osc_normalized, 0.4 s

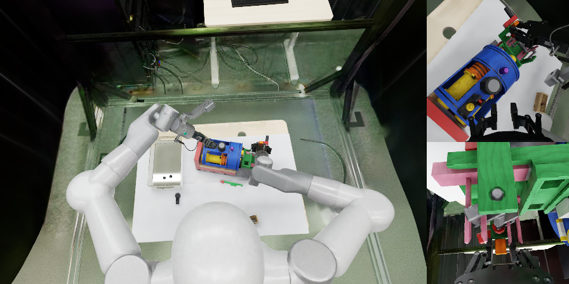R 510 -217 170, 69 -17 -71, 25 97 2, 24. L 490 0 261, -4 -63 -78, -73 -51 45, 21. Camera 30 4 1229, 43 -1 -90, -6 -100 -2

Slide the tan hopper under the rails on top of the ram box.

[-0.091, 0.023, 0.089, -0.002, 0.005, 0.003, 0.31, 0.001, 0.002, 0.000, 0.000, 0.000, 0.000, 0.44]
